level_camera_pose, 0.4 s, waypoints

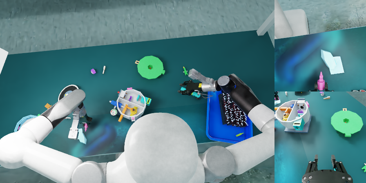R 245 1125 453, -74 64 20, 30 6 95, 39. L -315 1193 256, -1 97 -25, -100 0 6, 19. Camera 1260, -1 93 36, 100 1 0
R561781363426564520530506595039 L421798314499597475400500506019

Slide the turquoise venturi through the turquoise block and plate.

R598795355428551546554500584040 L421798314498597475400500506000
